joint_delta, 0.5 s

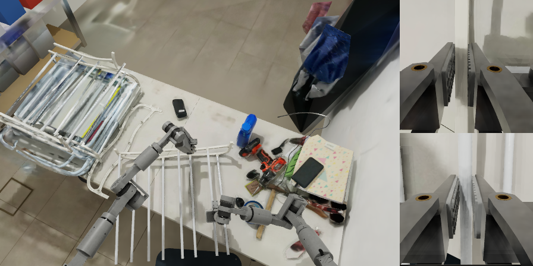R joints -40 98 44 -104 28 114 73, 344 -44 80, 29 4 -95, 14 -99 0, 10. L joints 8 99 -65 -32 -48 81 43, 644 74 108, 16 -31 -94, -98 -14 -12, 10. Camera 74 31 1307, 49 1 -87, 6 -100 2

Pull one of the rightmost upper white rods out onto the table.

R501497480484509502528490 L500500499499501500500490
